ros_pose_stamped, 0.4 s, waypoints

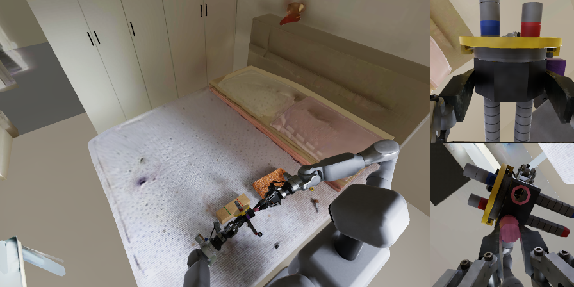R 343 56 502, 14 95 -29, -50 -18 -84, 20. L 359 122 463, 2 -92 39, -53 32 79, 64. Camera 41 520 1495, 56 -40 -73, -58 -81 0
right_pose: {position: {x: 0.3428, y: 0.0557, z: 0.5017}, orientation: {x: -0.762, y: 0.254, z: 0.101, w: 0.587}}
right_gripper: {position: 0.0204}
left_pose: {position: {x: 0.3594, y: 0.1220, z: 0.4630}, orientation: {x: 0.533, y: -0.145, z: 0.233, w: 0.801}}
left_gripper: {position: 0.0640}

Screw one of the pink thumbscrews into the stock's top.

right_pose: {position: {x: 0.3441, y: 0.0580, z: 0.5007}, orientation: {x: -0.734, y: 0.326, z: 0.156, w: 0.575}}
right_gripper: {position: 0.0006}
left_pose: {position: {x: 0.3594, y: 0.1221, z: 0.4627}, orientation: {x: 0.533, y: -0.145, z: 0.233, w: 0.800}}
left_gripper: {position: 0.0445}
